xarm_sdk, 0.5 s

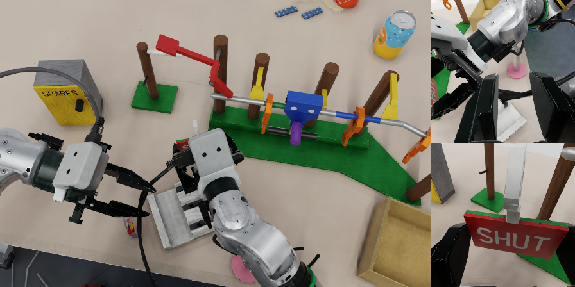R 345 32 125, 80 53 -28, 56 -83 4, 67. L 208 64 202, 2 -92 -39, -100 1 -8, 27. Camera 75 -59 662, 45 10 -89, 22 -97 0
right.set_servo_cartesian([345.5, 32.1, 125.2, 171.4, -73.6, 42.4])
right.set_gripper_position(685)
left.set_servo_cartesian([207.9, 64.2, 202.1, -169.1, -66.6, -100.6])
left.set_gripper_position(274)

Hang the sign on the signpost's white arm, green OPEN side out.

right.set_servo_cartesian([297.8, 29.1, 128.2, 171.4, -74.1, 66.3])
right.set_gripper_position(579)
left.set_servo_cartesian([207.8, 63.7, 201.8, -169.3, -66.8, -100.4])
left.set_gripper_position(268)
